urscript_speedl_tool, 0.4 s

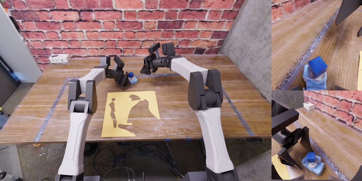R 41 524 684, -81 38 45, 52 10 85, 50. L -70 618 692, 79 46 41, 47 -3 -88, 74. Camera 641, -1 71 70, 100 2 0

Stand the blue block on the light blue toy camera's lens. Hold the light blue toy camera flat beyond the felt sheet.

speedl(in_tool([-0.046, 0.006, 0.014, 0.00, -0.05, 0.07]), a=5) # right
rq_move(84) # right
speedl(in_tool([0.078, 0.000, -0.129, -0.02, -0.01, -0.02]), a=5) # left
rq_move(2) # left
